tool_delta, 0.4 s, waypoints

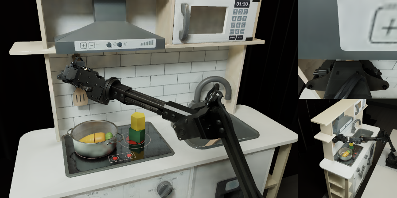R -191 211 646, -35 25 90, 93 0 36, 45. Camera 451, 1 39 92, 100 -3 0

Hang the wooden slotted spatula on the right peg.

R501504503499500500455
